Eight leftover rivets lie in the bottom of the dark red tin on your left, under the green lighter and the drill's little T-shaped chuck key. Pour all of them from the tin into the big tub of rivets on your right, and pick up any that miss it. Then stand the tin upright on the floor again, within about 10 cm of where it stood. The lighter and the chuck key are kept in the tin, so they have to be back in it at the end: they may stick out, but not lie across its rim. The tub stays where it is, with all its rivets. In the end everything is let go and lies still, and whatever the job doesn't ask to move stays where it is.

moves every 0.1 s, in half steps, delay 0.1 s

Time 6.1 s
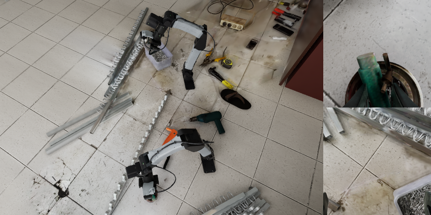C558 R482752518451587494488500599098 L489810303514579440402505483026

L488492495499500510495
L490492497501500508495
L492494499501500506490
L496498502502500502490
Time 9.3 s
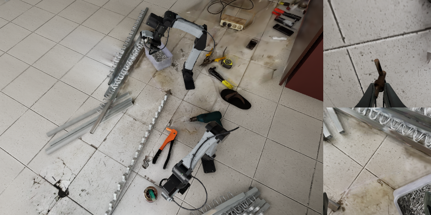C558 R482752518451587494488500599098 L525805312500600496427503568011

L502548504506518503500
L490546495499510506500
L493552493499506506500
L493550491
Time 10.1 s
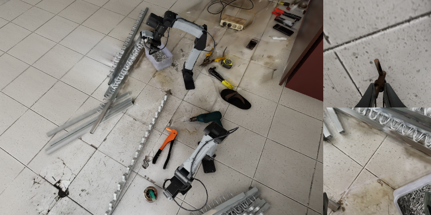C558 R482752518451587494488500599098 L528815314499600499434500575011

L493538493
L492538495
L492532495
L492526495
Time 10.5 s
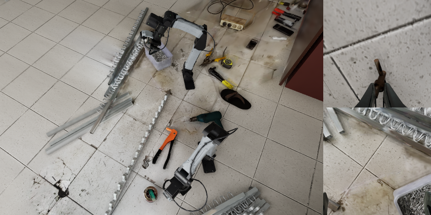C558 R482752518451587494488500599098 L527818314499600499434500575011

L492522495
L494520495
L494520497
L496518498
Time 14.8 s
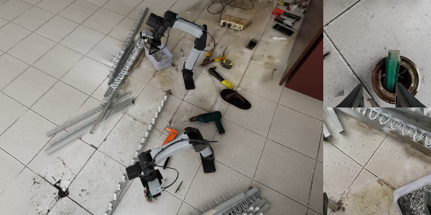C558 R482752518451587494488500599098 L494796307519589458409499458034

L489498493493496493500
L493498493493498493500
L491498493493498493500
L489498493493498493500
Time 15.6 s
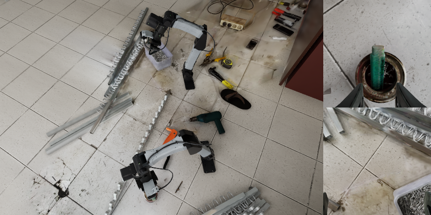C558 R482752518451587494488500599098 L489798306519589458410499456034

L508492497495498493500
L506492497495498493500
L507492495495498493500
L504494496495500493500
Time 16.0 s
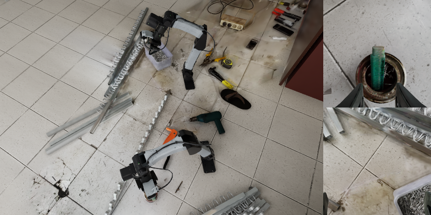C558 R482752518451587494488500599098 L489798305520588458410500456034

L504496496496500496500
L504498498
hold
hold
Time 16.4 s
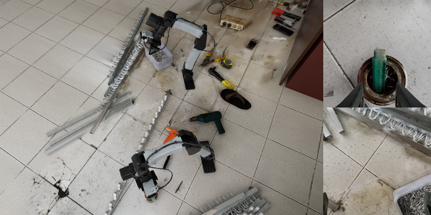C558 R482752518451587494488500599098 L489797305523587456410501456034

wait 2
L508514481
L518526459
L523544452
L525552446
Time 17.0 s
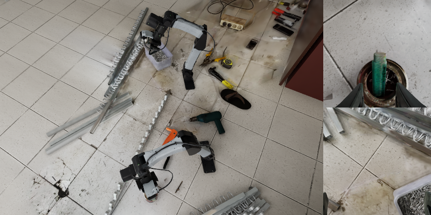C558 R482752518451587494488500599098 L492800302524587457411502454034

L512544459498506504500
L499532470497508506500
L494516481497508506500
L493506487497506506500
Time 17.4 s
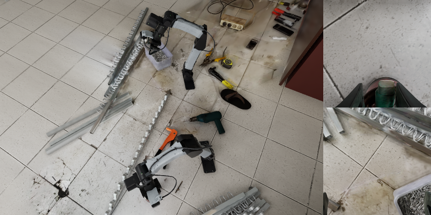C558 R482752518451587494488500599098 L494806297525587457411503455034

L497502492
L501502494
L503502494
L502502496
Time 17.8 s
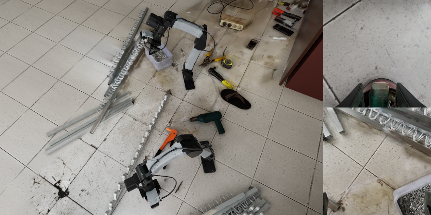C558 R482752518451587494488500599098 L493807297523587456410502456034

L502498496498502502495
L500494496498500504495
L498492498498500504490
L498490498498500504490
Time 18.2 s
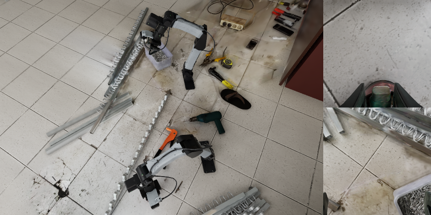C558 R482752518451587494488500599098 L494808296523587456410502457028

L500490500500500502490
L500494500500500500490
L502498500500500500491
L502500500500500500492
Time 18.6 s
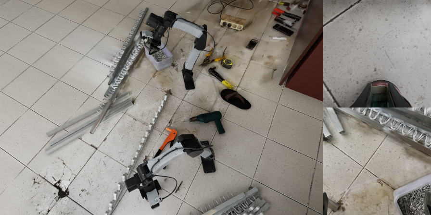C558 R482752518451587494488500599098 L493807296522587455410500457016

L502500500500500500495
L502500500500500500495
L507476489504500500505
L514450475506500503500
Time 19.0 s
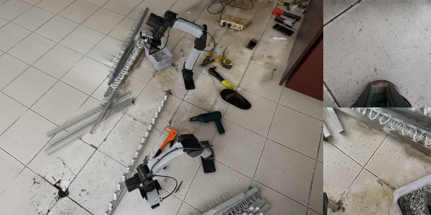C558 R482752518451587494488500599098 L494807296522587455410500457016

L515424469512500505500
L512410475517500508500
L509422489523510508500
L512444501531518507500
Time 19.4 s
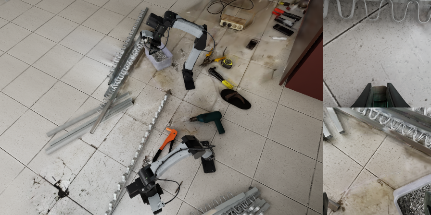C558 R482752518451587494488500599098 L496796289519588457411498455016

L513478509532532499500
L509494511530544497500
L501506512526554498500
L495508510524558500500
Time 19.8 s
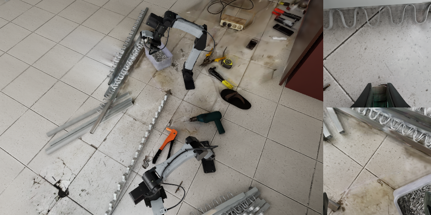C558 R482752518451587494488500599098 L499791287515593466406503467016

L494514503522558500500
L490518497520560502500
L488522497520560504500
L488522497520560504500
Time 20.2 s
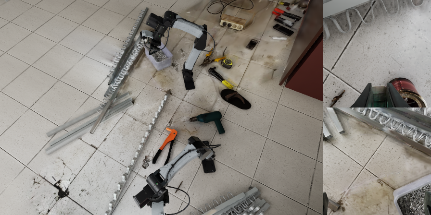C558 R482752518451587494488500599098 L502793287510596473400509496016

L486518495520560506500
L486518495520560506500
L486520495520560506500
L486524497520560506500
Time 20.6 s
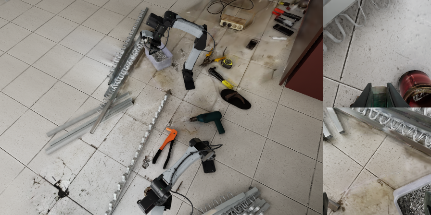C558 R482752518451587494488500599098 L503795285505598479402509520016

L486530499520560506500
L484534498520562504500
L484540498522562502500
L484544498522560502500
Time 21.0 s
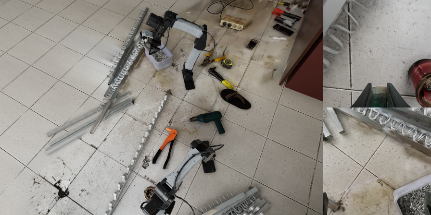C558 R482752518451587494488500599098 L505796284500599486413507549016

L484552497524558500500
L484552495524554500500
L484568495522546496500
L486580499523536494500
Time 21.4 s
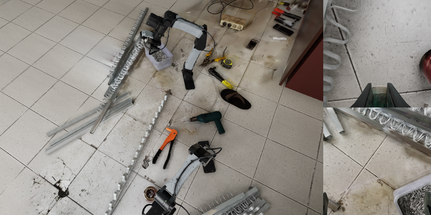C558 R482752518451587494488500599098 L506802282501600493426505567016

L486570503520524496500
L484566502518518496500
L482556502514514497500
L482552502514512499500
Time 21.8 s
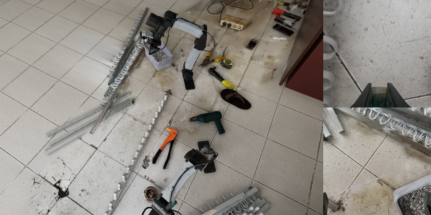C558 R482752518451587494488500599098 L506811282506600501436504576016

L484550504512510499500
L482544502510508501500
L482538502508506503500
L480538502508504503500
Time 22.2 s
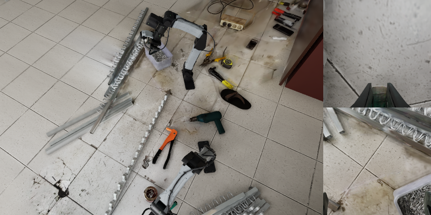C558 R482752518451587494488500599098 L506816282509599504439503579016

L482540502508504503500
L482544504508502503500
L482544504508502503500
L483540506508502503500
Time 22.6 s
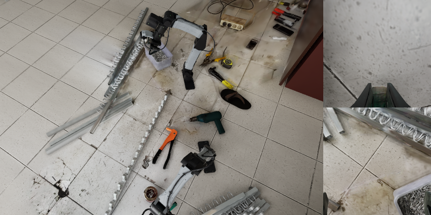C558 R482752518451587494488500599098 L506818282509599504440502580016

L485538509508502503500
L487536511510500503500
L487534511510500503500
L487532511508500503500
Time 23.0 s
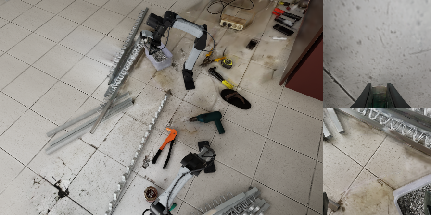C558 R482752518451587494488500599098 L506819281509600504441502580016

L487530511508500501500
L489526511508500501500
L491516507506500501500
L494504503
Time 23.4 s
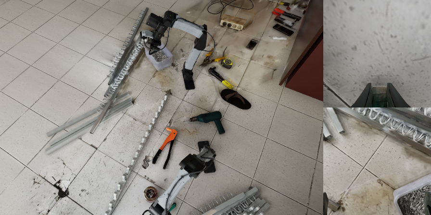C558 R482752518451587494488500599098 L505823282510599506441501580016

L494496499
L494494499
L496494498
L496494498
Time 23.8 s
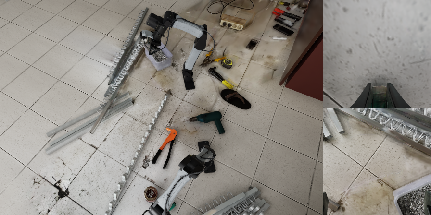C558 R482752518451587494488500599098 L505824282509599508441499580016

L496494498
L498494498
L498496500
hold
hold
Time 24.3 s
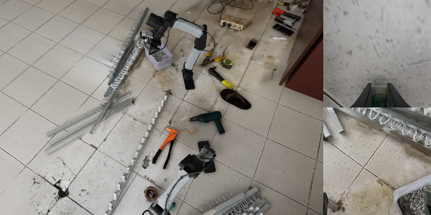C558 R482752518451587494488500599098 L504823282509599507441500581016

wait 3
L504498500500500500519
L502498500500500500519
L502498500500500500513
hold
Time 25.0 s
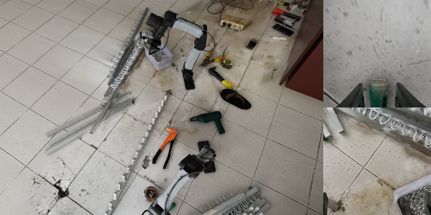C558 R482752518451587494488500599098 L504823282509599507441500581034

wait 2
L502472500495500508500
L500446500491502515500
L500420500488504523506
L492402497483506529506
L490404497481506532507
